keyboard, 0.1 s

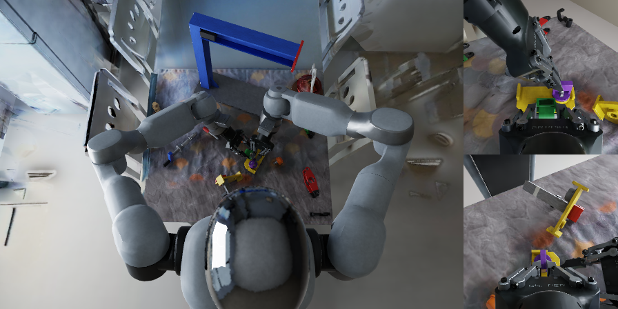R 79 1160 351, -24 87 -44, -87 0 49, 10. L 66 1178 387, 61 71 -35, -50 1 -86, 33. Camera 1217, -1 95 31, 100 1 0

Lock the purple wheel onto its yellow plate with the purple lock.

R> x10 L> x33
